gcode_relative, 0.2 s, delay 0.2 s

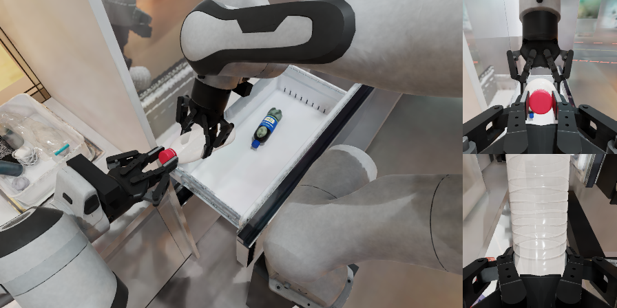R 295 -250 540, 1 50 -86, -100 1 0, 52. L 294 -164 590, 1 -96 -27, -100 0 -1, 29. Camera -10 -4 1098, 34 -42 -84, -78 -62 -1

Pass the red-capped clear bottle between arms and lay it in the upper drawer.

T1 G91 G1 X-0.1 Y0.5 Z-0.2 A0.0 B0.0 C0.0 S12.0
T2 G91 G1 X-0.5 Y-0.3 Z1.6 A0.1 B-0.1 C0.4 S52.2
